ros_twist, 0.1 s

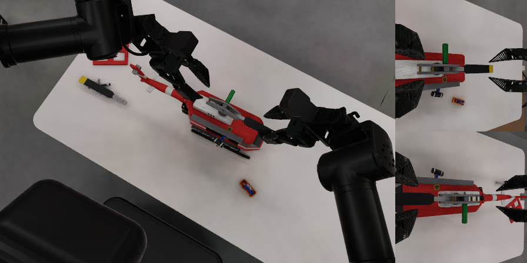R 497 -133 226, -1 60 -80, 100 2 1, 36. L 495 47 238, 2 -67 -74, -100 -2 0, 33. Camera 168 -121 1179, 23 13 -97, 49 -87 0

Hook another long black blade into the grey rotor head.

right_twist: {linear: {x: 0.006, y: -0.006, z: 0.012}, angular: {x: 0.00, y: 0.00, z: 0.00}}
right_gripper: {position: 0.037}
left_twist: {linear: {x: 0.000, y: 0.000, z: 0.000}, angular: {x: 0.00, y: 0.00, z: 0.00}}
left_gripper: {position: 0.033}
